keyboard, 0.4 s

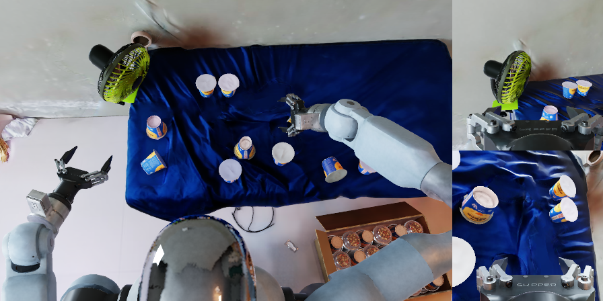R 174 1050 593, -41 77 49, -7 -57 82, 82. L -355 950 421, 27 31 91, 96 -2 -28, 104. Camera 1159, 0 91 41, 100 0 0

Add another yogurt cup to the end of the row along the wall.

R> d30 r3 s30 i7 q12 l9
